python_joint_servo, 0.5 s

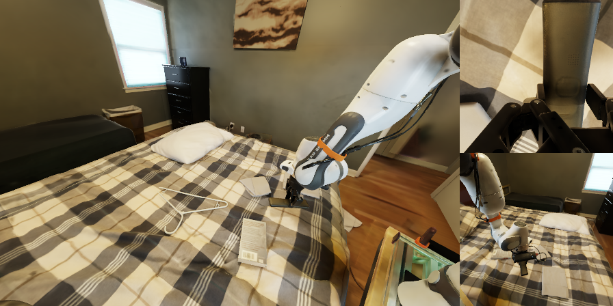R joints -7 26 -2 -144 7 171 -66, 443 -79 77, 1 0 -100, -76 65 -1, 50. Camera 262 488 641, 65 -56 -52, -63 -77 6
arm.servo_j([-0.127, 0.454, -0.026, -2.511, 0.126, 2.979, -1.147])
arm.gripper.move(0.050)

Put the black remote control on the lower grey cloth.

arm.servo_j([-0.113, 0.607, -0.050, -2.187, 0.112, 2.807, -1.142])
arm.gripper.move(0.010)
